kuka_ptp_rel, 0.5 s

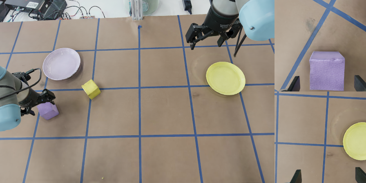R joints 90 -84 88 -99 -90 -5, 554 -234 304, 6 1 -100, 9 -100 0, 88. L joints -66 -93 -130 -46 90 -7, 430 419 68, 0 1 -100, 52 -86 0, 88. Camera 171 -21 795, 41 3 -91, -1 -100 -4

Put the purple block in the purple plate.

L: PTP_REL {A1 0.02, A2 -1.49, A3 -0.58, A4 2.15, A5 0.01, A6 -0.04}
L: GRIP(31.4)
